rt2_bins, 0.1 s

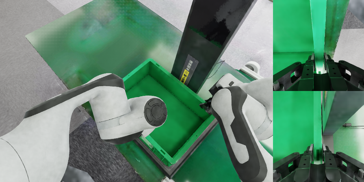R 711 -36 168, -1 42 -91, 100 0 -1, 17. L 433 182 177, 2 49 -87, -100 0 -2, 17. Camera 276 -66 871, 33 35 -88, 72 -70 0

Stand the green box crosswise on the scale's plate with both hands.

0 128 128 126 128 128 128 255 128 128 126 128 128 128 255
